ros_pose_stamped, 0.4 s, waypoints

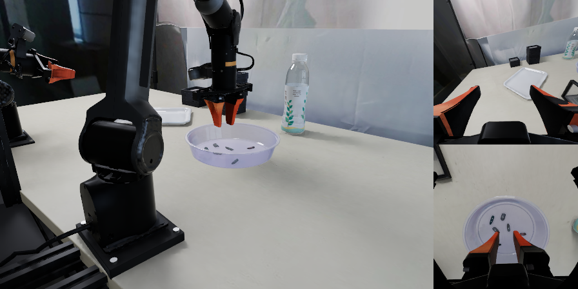R 352 -165 77, 2 1 -100, 98 -21 2, 32. L 170 294 177, 98 3 -21, -1 -98 -17, 100. Camera -194 -637 289, 69 63 -36, 67 -74 0
right_pose: {position: {x: 0.3523, y: -0.1647, z: 0.0775}, orientation: {x: 0.777, y: 0.630, z: 0.012, w: 0.004}}
right_gripper: {position: 0.0320}
left_pose: {position: {x: 0.1701, y: 0.2937, z: 0.1766}, orientation: {x: -0.775, y: 0.058, z: -0.625, w: 0.066}}
left_gripper: {position: 0.0998}

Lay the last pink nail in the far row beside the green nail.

right_pose: {position: {x: 0.3967, y: -0.2204, z: 0.0400}, orientation: {x: 0.785, y: 0.620, z: 0.007, w: 0.002}}
right_gripper: {position: 0.0328}
left_pose: {position: {x: 0.1701, y: 0.2936, z: 0.1766}, orientation: {x: -0.775, y: 0.058, z: -0.625, w: 0.066}}
